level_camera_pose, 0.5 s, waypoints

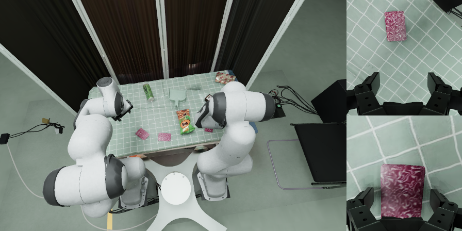R 241 1168 524, 0 100 0, 98 0 -20, 74. L -318 955 496, 0 100 -1, -67 0 -74, 64. Camera 1188, -2 89 46, 100 2 0
R560792381500600500598500480074 L420739374500600499433500426064

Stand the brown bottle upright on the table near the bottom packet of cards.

R568771392491598517599506514081
